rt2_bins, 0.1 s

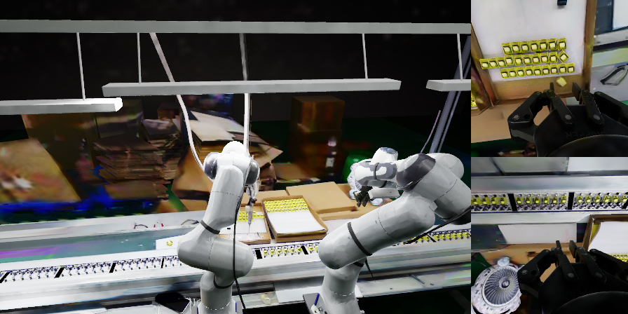R 380 -529 364, 26 0 -97, 0 100 0, 24. L 692 111 219, -1 -1 -100, 18 98 -1, 43. Camera -672 244 1124, 91 -11 -40, -12 -99 0

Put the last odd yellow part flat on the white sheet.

0 128 128 128 128 128 128 185 128 128 128 128 128 128 132
